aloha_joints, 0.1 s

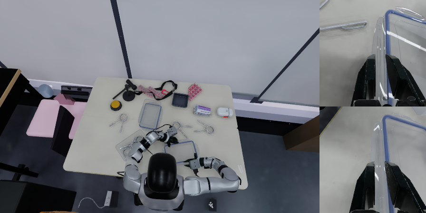R joints -24 -89 64 -4 20 -45 32, 153 -140 42, 0 80 -59, 92 23 30, 15. L joints -57 16 -40 21 -33 51 -40, 293 -86 39, 1 -80 -60, -90 -27 34, 15. Camera -98 10 1175, 49 3 -87, 6 -100 1
[-1.000, 0.274, -0.693, 0.359, -0.570, 0.883, -0.702, 0.18, -0.413, -1.554, 1.116, -0.078, 0.357, -0.782, 0.561, 0.18]

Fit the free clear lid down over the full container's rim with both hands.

[-1.046, 0.354, -0.587, 0.170, -0.665, 1.077, -0.661, 0.00, -0.478, -1.710, 1.082, -0.269, 0.496, -0.710, 0.624, 0.00]
